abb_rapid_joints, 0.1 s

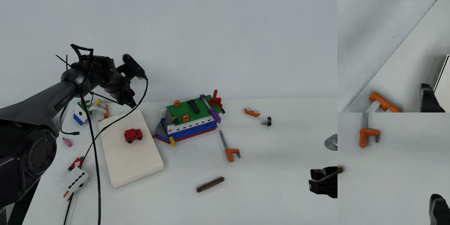R joints 8 52 -29 -4 33 5, 237 -271 176, 61 4 -79, 7 -100 0, 18. L joints -11 127 -107 1 42 40, 549 184 126, 54 -7 -84, -68 -63 -38, 26. Camera 37 36 585, 68 1 -73, -1 -100 -3
T_ROB_R: MoveAbsJ [8.1,51.7,-28.8,-3.9,33.4,5.0], vmax, fine, tool0;
T_ROB_R: g_MoveTo 18.1;
T_ROB_L: MoveAbsJ [-10.6,126.9,-106.9,0.9,41.8,39.6], vmax, fine, tool0;
T_ROB_L: g_MoveTo 26.5;

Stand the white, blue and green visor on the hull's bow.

T_ROB_R: MoveAbsJ [7.9,51.7,-28.6,-3.8,33.8,4.7], vmax, fine, tool0;
T_ROB_R: g_MoveTo 16.9;
T_ROB_L: MoveAbsJ [-10.3,127.5,-105.1,13.5,39.7,29.6], vmax, fine, tool0;
T_ROB_L: g_MoveTo 27.8;
